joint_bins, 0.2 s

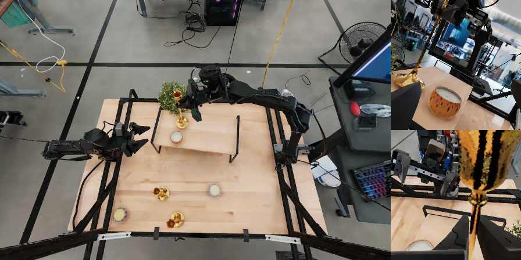R joints -21 109 102 -19 -26 -12, 139 85 319, -10 91 -41, 99 11 0, 6. L joints 3 1 1 10 -11 -26, 38 225 243, 22 -96 16, -88 -12 46, 80. Camera -252 7 928, 42 1 -91, 2 -100 0

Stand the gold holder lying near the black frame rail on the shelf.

128 127 121 134 128 128 0 128 128 128 128 128 128 255
